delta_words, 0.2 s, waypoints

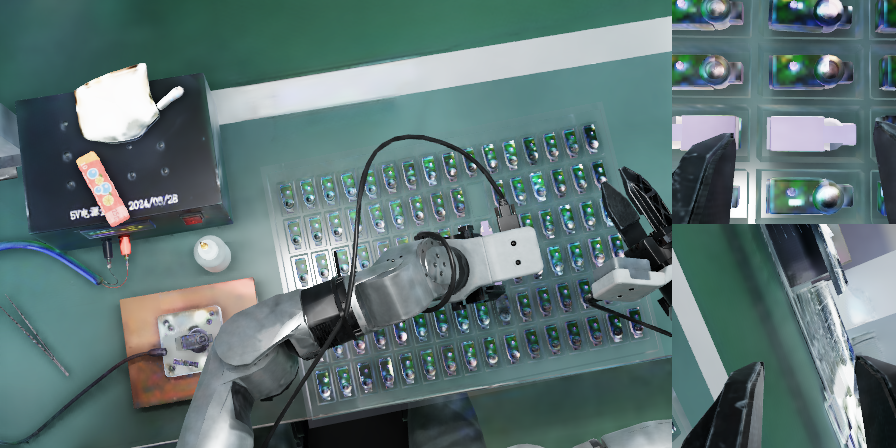R 285 963 189, -50 8 86, 33 -90 27, 28. L 173 1065 115, 56 82 11, 20 -1 -98, 40. Camera 1101, 0 99 15, 100 0 0

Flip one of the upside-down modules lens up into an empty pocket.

R right 0 tipaway 0 open 1 L right 2 down 8 near 4 tipaway 0 close 1
